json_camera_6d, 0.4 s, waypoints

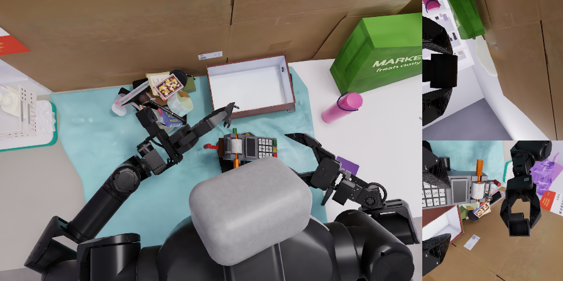R 190 18 855, -80 -47 38, 40 -88 -27, 72. L 37 -74 779, 80 -51 -33, -20 30 -93, 54. Camera 1116, 0 -16 -99
{"right": {"position": [0.190, 0.018, 0.855], "rotation": [-0.459, 0.066, -0.886, 0.395, -0.878, -0.270], "gripper": 0.072}, "left": {"position": [0.037, -0.074, 0.779], "rotation": [-0.573, -0.807, -0.142, -0.197, 0.304, -0.932], "gripper": 0.054}}

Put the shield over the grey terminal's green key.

{"right": {"position": [0.184, 0.041, 0.858], "rotation": [-0.583, 0.156, -0.798, 0.306, -0.867, -0.393], "gripper": 0.073}, "left": {"position": [0.025, -0.045, 0.785], "rotation": [-0.547, -0.671, -0.501, -0.101, 0.647, -0.756], "gripper": 0.013}}
